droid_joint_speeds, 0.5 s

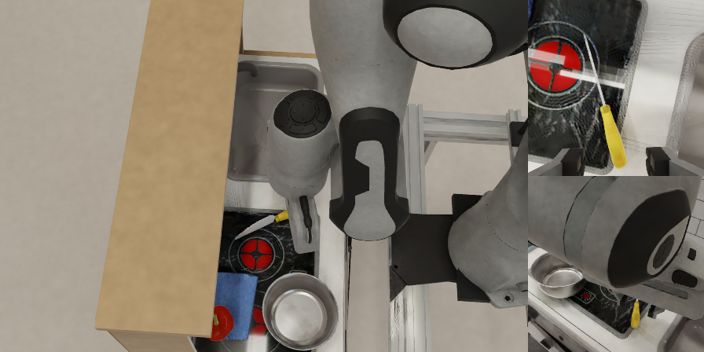R joints -10 24 -5 -164 -16 188 34, 312 -61 53, -1 0 -100, 23 -97 0, 43. Camera 333 351 1033, 3 -42 -91, -100 -7 0

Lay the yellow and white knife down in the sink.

[0.07, 0.13, -0.06, 0.07, -0.12, 0.07, -0.21, 0.43]
